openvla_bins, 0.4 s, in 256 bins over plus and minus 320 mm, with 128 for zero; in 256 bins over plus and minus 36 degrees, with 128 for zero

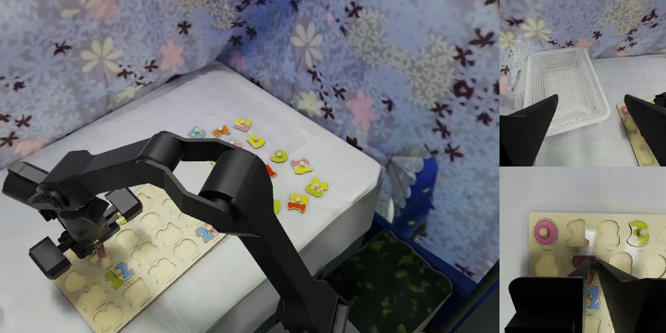R -284 141 756, -17 47 87, 69 -58 44, 8. L -474 105 471, -44 -3 90, 80 -47 37, 86. Camera 698, -3 -67 -74

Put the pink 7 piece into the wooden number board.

128 128 128 128 128 128 0 128 128 128 128 128 128 255
